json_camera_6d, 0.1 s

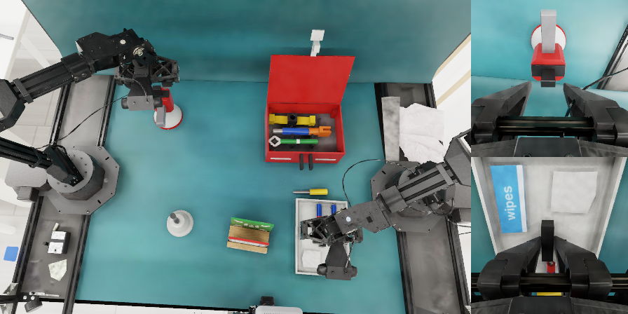R 241 218 944, 0 38 93, -100 -6 2, 16. L -216 -190 912, -2 22 97, -100 5 -3, 40. Camera 988, 0 -34 -94
{"right": {"position": [0.241, 0.218, 0.944], "rotation": [-0.067, 0.924, -0.376, -0.998, -0.063, 0.022], "gripper": 0.016}, "left": {"position": [-0.216, -0.190, 0.912], "rotation": [0.057, 0.974, -0.221, -0.998, 0.052, -0.028], "gripper": 0.040}}

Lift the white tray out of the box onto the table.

{"right": {"position": [0.243, 0.220, 0.946], "rotation": [-0.050, 0.926, -0.374, -0.999, -0.045, 0.023], "gripper": 0.000}, "left": {"position": [-0.216, -0.190, 0.913], "rotation": [0.056, 0.973, -0.222, -0.998, 0.051, -0.028], "gripper": 0.040}}
